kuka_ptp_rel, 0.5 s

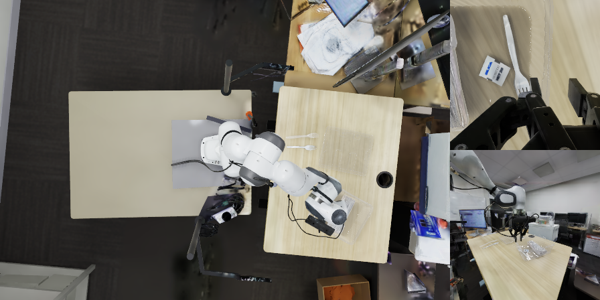R joints 6 6 -40 -130 6 134 -96, 439 -292 127, 0 0 -100, -86 51 0, 34. Camera -66 0 2023, 2 0 -100, 100 -2 2

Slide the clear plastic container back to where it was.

PTP_REL {A1 -0.66, A2 -0.12, A3 0.65, A4 -0.05, A5 -0.16, A6 0.03, A7 0.11}
GRIP(34.2)
